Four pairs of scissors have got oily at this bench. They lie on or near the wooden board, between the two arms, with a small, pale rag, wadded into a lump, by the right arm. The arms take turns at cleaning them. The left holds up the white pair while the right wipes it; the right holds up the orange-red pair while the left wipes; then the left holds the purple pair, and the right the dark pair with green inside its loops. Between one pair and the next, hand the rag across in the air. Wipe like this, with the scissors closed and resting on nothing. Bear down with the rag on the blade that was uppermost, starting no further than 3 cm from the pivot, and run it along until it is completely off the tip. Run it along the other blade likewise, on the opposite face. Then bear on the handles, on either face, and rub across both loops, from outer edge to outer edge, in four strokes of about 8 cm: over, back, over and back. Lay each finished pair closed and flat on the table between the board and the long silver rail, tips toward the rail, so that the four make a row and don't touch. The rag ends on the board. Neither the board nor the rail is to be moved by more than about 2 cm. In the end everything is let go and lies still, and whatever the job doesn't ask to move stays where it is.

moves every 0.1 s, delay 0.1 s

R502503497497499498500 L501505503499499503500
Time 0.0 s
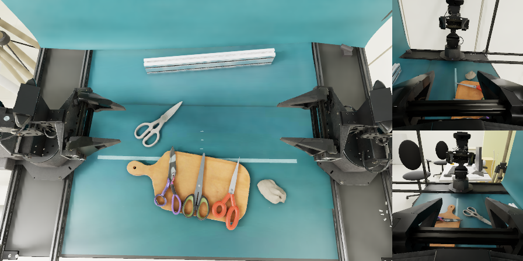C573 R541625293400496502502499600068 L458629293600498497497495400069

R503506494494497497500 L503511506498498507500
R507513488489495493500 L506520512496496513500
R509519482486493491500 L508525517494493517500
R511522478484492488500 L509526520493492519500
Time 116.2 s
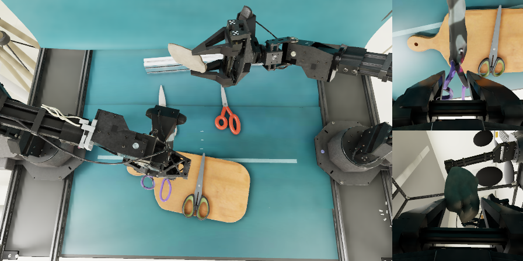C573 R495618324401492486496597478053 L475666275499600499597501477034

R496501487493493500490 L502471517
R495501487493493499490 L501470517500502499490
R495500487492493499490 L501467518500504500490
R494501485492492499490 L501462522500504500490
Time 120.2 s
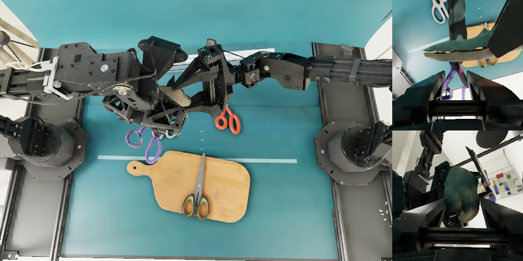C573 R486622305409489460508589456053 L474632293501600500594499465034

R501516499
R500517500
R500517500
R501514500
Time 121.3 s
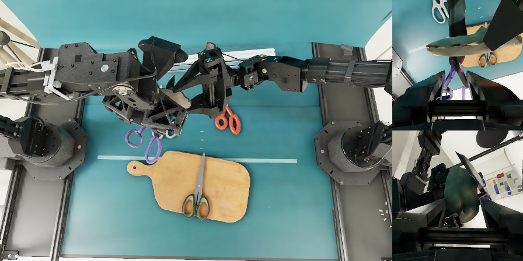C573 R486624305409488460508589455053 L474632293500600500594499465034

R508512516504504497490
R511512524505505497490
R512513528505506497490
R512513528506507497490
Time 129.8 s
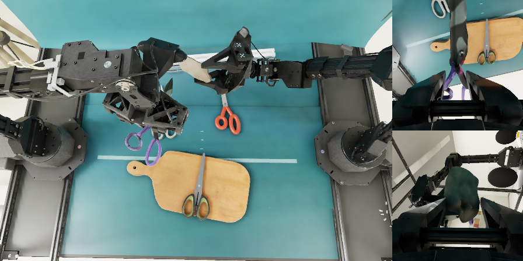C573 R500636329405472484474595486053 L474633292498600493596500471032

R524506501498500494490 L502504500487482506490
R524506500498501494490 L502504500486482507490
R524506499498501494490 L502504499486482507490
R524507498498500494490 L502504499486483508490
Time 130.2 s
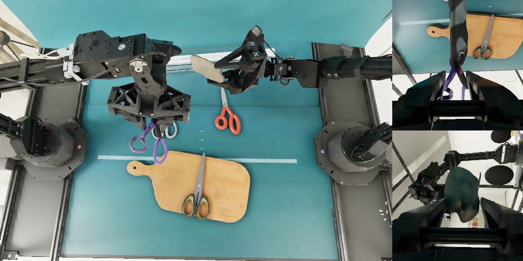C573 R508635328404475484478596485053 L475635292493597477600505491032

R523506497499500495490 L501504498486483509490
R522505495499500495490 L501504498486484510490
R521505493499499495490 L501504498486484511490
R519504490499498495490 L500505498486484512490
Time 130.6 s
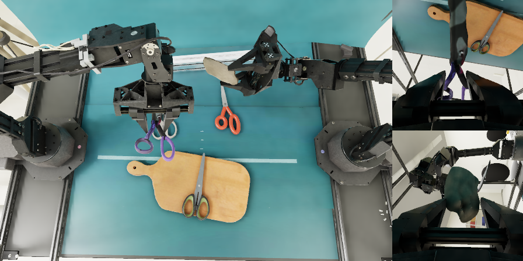C573 R515634325404479483481597486053 L475636291490591460598515510032

R517504488500498495490 L500505498486485512490
R513503486500497496490 L499506498485485513490
R509503485500496496490 L499506498485486514490
R503503485500495496490 L499505498485486515490
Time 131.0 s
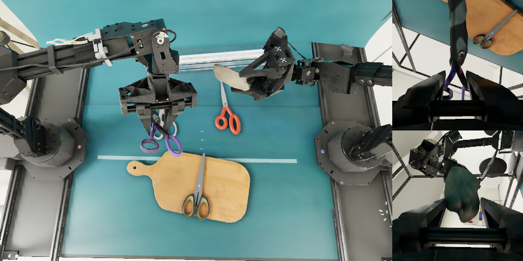C573 R521632320404481478484598487053 L476637291486582445592531523032

R499504484500494496490 L499505498485486515490
R495505484500493496490 L499505498485487515490
R493503484501492497490 L499505497485487515490
R490501487502492497490 L499504497484488516490
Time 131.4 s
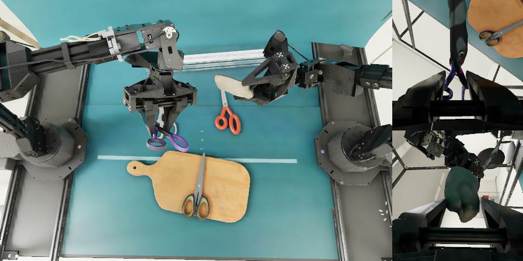C573 R521631314406484470487598488053 L476638290484570430581549530032

R488501488502492497490 L499504497484489516490
R486502489501493497490 L499503498484489517490
R485504490501493497490 L499503499484489517490
R484506491501493496490 L499503498484490518490
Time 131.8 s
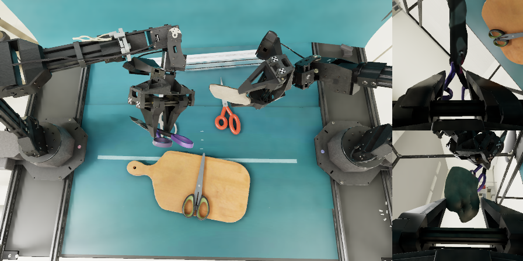C573 R518628308409486460489599491053 L477640289483554417567568530032

R483506492501493496490 L499502498484490518490
R482507492501493496490 L499502498484491518490
R482507492501493496490 L499502499484491518490
R481507493501493496490 L500502499483492518490
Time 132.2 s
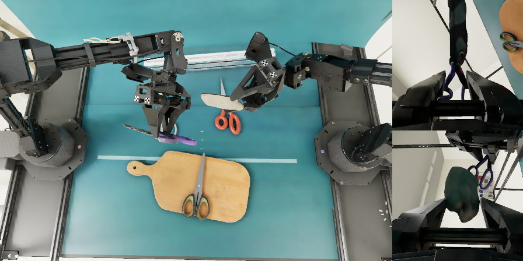C573 R514627304413489452491599493053 L477641289483536408548584524032

R480506493501493496490 L500501499483492518490
R479507493502494496490 L500501499483492518490
R480508494502494497490 L499501499485493517490
R484508497501496497490 L499500500488495513490
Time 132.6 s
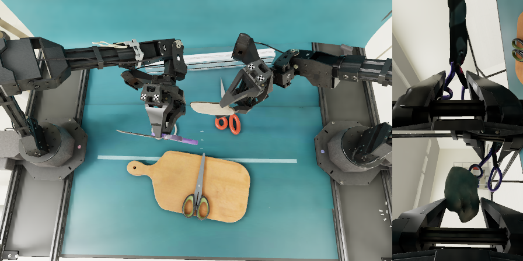C573 R509627300418492444493600496053 L477642288486516402529595512032

R486508498500497497490 L499499500490496511490
R487508499500497497490 L500500500491497510490
R487507498500497497490 L500500501491497510490
R488508499500498497490 L500500501491497510490
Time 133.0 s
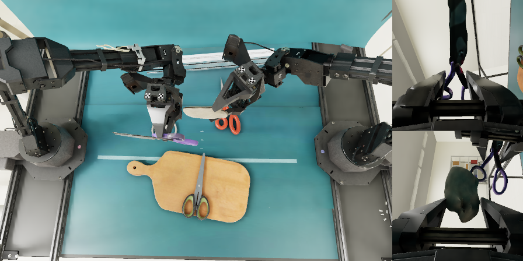C573 R505627298421494439495600498053 L478643288488505401518598503032

R490507500 L499499501493497508490
R489508500500499497490 L499499501493497507490
R488508500501498497490 L499500501492497508490
R490508501 L499499502494498507490
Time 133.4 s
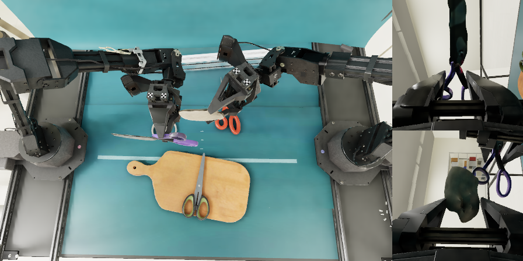C573 R503627297422496437495600499053 L478643288490498400511599497032

R493508502 L499499502496499505490
R494507503 L499498502497499503490
R495508503 L499499502497499502490
R495507503 L499498501498499502490
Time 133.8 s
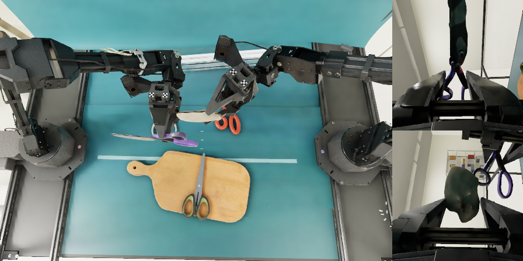C573 R502627297423497436496600500053 L478643288491496401508600495032

R495508503498501498490 L499499502498499502490
R496505502 L499499501498499502490
R497503502
hold
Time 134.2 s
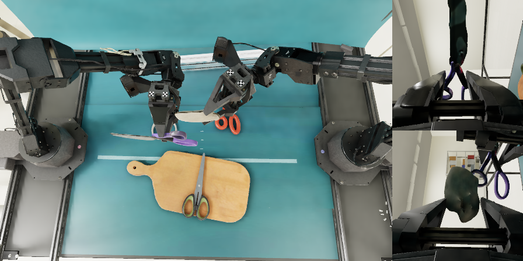C573 R501629297423497436497600499053 L478643288492494401506600493032

hold
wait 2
R498503489500500499490
R496507478500500497490
R498508473500500497490
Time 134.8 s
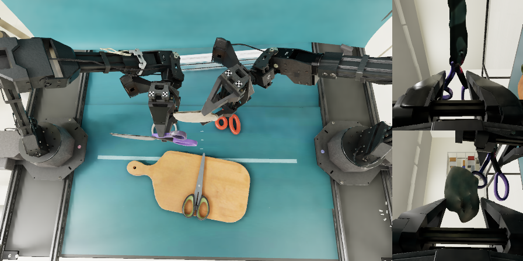C573 R500629296422498437498600498053 L478643288492493401506600493032

R501508476
R503503485
R504501488
R504500488
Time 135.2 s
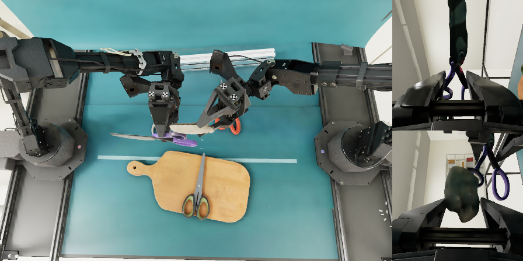C573 R498631291421499438501600497053 L477643288492493401506600493032

R505498489
R506510489501497498490
R506523489501497494490
R507535489501497491490
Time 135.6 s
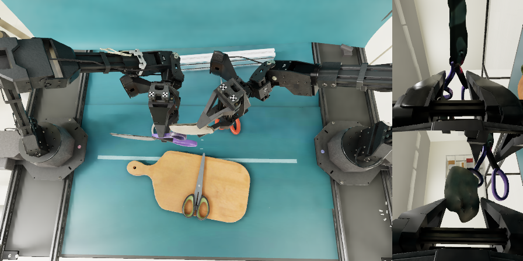C573 R498632291421499439502600497053 L477643288492493401505600493032

R508546489500497489490
R507537490500497491490
R508535491500498491490
R509537492500498491490
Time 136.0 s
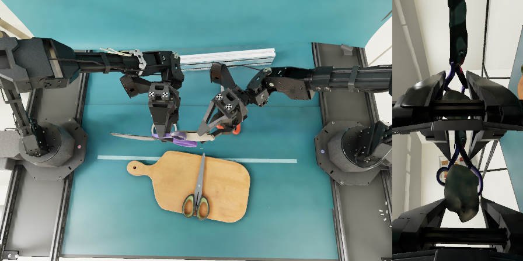C573 R499643290422507438512599496053 L477643288492493401505600493032

R509534493500498492490
R508527493500498494490
R506511494501498497490
R504501494501499500490
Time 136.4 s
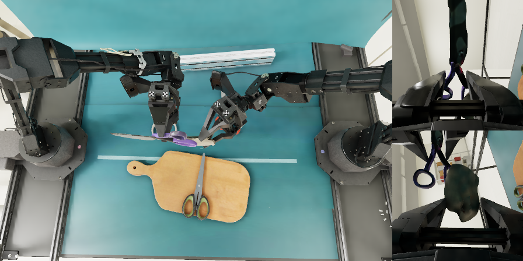C573 R500652289423512438519598496053 L478643288492493401505600493032

R502486494501499504490
R500472495501499507490
R499458495502498511490
R498450494502498513490
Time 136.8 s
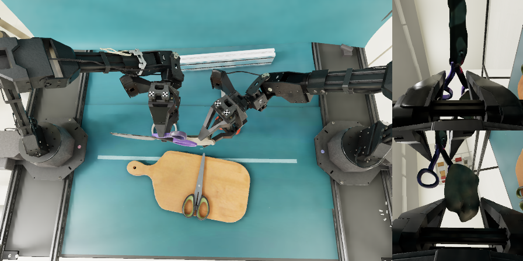C573 R500648289422510438516599496052 L478643288492493401505600493032

R500450494502498513490
R501452494502498512490
R502462493501498510490
R503472494501498507490
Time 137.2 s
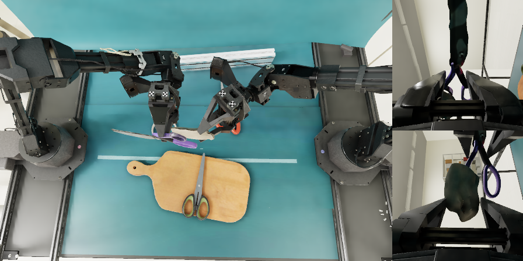C573 R499634289422501438503600498052 L478643288492493401505600493031

R503487494501498503490
R503498494
R504513494501498497490
R504526495500499494490
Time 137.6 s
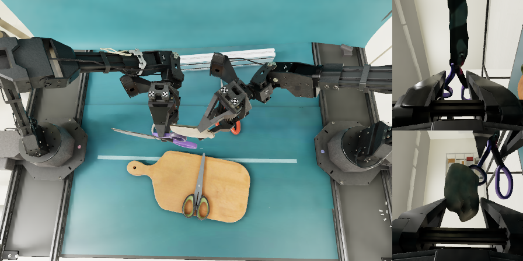C573 R499630289422499438500600498052 L478643288492493401505600493031

R505540494500499490490
R507547494500499488490
R507536495500498491490
R508535495500498492490
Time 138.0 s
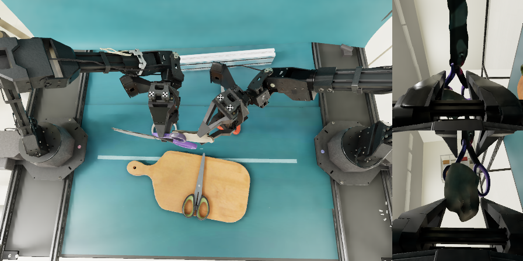C573 R499641288422506438510599497052 L477643288492493401505600493031

R509536495500498492490
R509533496500499492490
R508527496501499493490
R505512497501499497490
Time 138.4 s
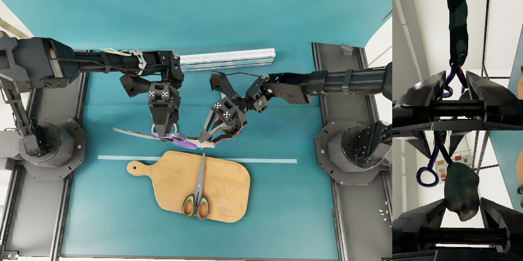C573 R500651287423512437518598496052 L478643288492493401505600493031

R503501497501499500490
R501486498501499504490
R499473498501499508490
R498458498501499511490
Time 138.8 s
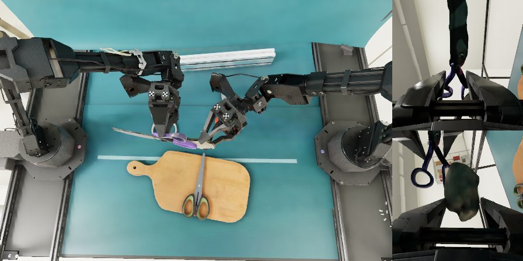C573 R500651287423512437518598496052 L477643288492493401505600493031

R498449497502499513490
R500450496502499513490
R501453496502499512490
R502465496501499509490
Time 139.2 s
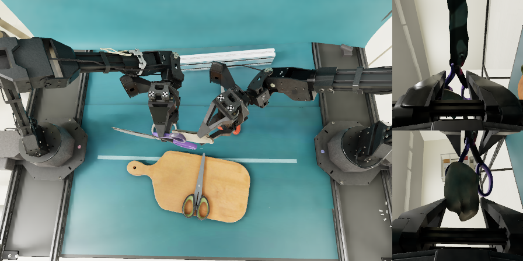C573 R499637288422503437506600498052 L477643288492493401505600493031

R502475496501499507490
R503488502500499503490
R504497507
R504498508
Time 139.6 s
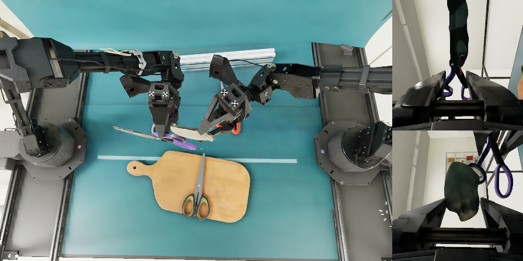C573 R499631287422499437500600498052 L477643288492493401505600493031

R503500511501500500490
R502502512
R501503514
R501502513
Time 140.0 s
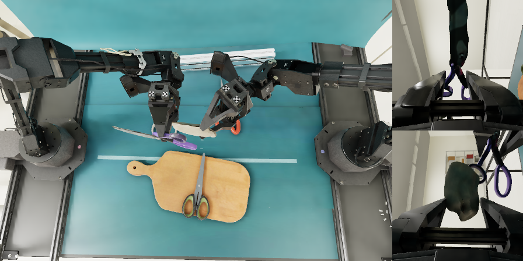C573 R500630290423499436500600498052 L477643288492493401505600493031

R501502512
R501502512
R502502512
R501501509
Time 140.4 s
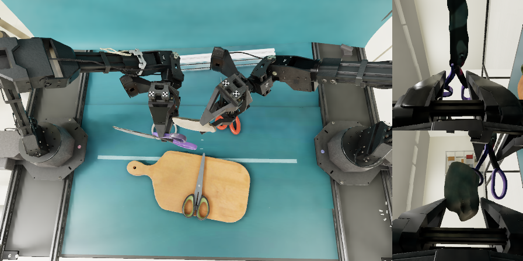C573 R500631293423499436500600498052 L478643288492493401505600493031

R501501506
R501500503
R501500503
R501501504
R501501503
R501501503
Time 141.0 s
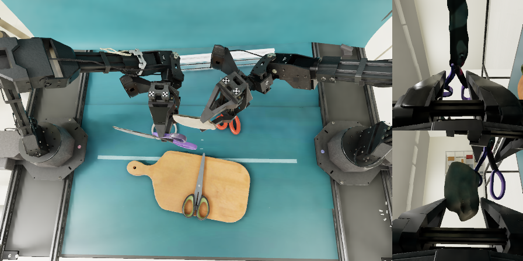C573 R500631294423499436500600498052 L478643288492493401505600493031

R501500502
hold
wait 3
R501499500502503501490 L498504504504498498490
R502500500503505503490 L495508508509497495490
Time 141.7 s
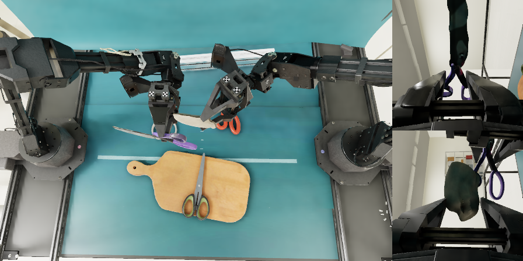C573 R500631295422499437500600499052 L478644288492494400506600493031

R505499500507510507490 L497513513514496491490
R509499499510514509490 L500515517517497489490
R510499497512515510490 L504518518519498488490
R511500495513515509490 L507517517520500486490
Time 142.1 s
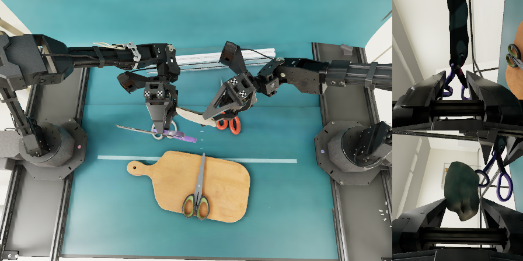C573 R501631297415498448492599509052 L477649293497510401515598509031

R511501497514515507490 L509516517520501485490
R511503497515515506490 L509516517520502486490
R511504498516515505490 L510515518521503486490
R512505497517514504490 L511515518521504486490
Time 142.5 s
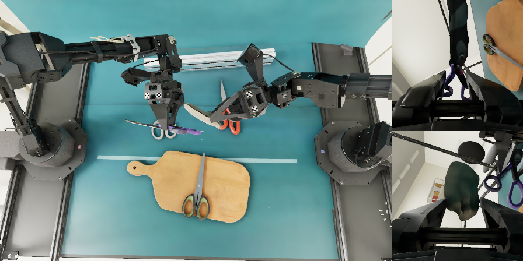C573 R504631297407497464486594530052 L479656298499533406531590531031

R512507498517513502490 L511515518520506486490
R512508498517513500490 L511514518520507486490
R512509499518512498490 L511515516520508487490
R512509498519511497490 L512517516520508487490
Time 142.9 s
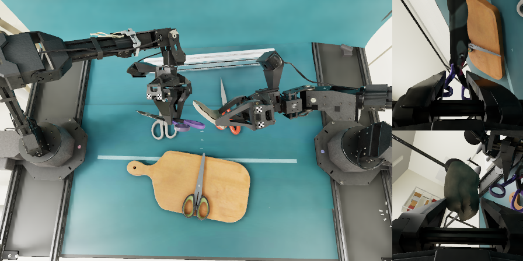C573 R508632297402500481490584553052 L482662305501554416547574548031

R512511499519510495490 L513517515520510488490
R512513499519509493490 L513516514520511488490
R512514499519507491490 L513518515519513489490
R512515498519506490490 L513519515519513490490
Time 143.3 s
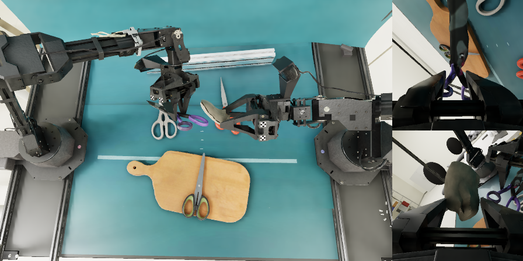C573 R511634298400508495502568573052 L486668311501572430561554557031

R512515499518504488490 L513520515518514491490
R512516498517503486490 L513521514518515492490
R512518499517500484490 L513521514518516492490
R511517498516498484490 L513521514518516492490
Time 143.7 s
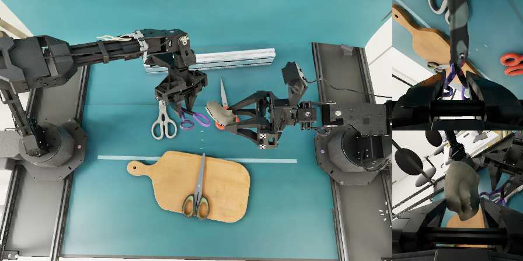C573 R515638299403522505515548586052 L489674316500585447575535556031

R509514500516497484490 L513521514517517493490
R508512499516495484490 L513521515517518494490
R508510499516494483490 L513521513516519495490
R508511500516493482490 L513521513516519495490
